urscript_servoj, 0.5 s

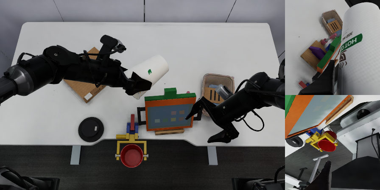R joints 7 95 -35 41 51 16, 182 -171 193, -20 49 -85, -68 -70 -24, 90. L joints -24 90 -53 -68 42 59, 283 20 317, 15 -78 -61, -62 -55 55, 82. Camera 10 -2 857, 39 2 -92, 1 -100 -1
servoj([0.1262, 1.6621, -0.6138, 0.7120, 0.8932, 0.2842]) # right
rq_move(26) # right
servoj([-0.4145, 1.5723, -0.9243, -1.1913, 0.7289, 1.0380]) # left
rq_move(44) # left

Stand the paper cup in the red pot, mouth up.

servoj([0.1540, 1.9303, -0.5969, 0.6659, 0.8447, 0.2131]) # right
rq_move(24) # right
servoj([-0.4329, 1.5779, -0.8312, -1.1551, 0.7734, 0.7559]) # left
rq_move(47) # left
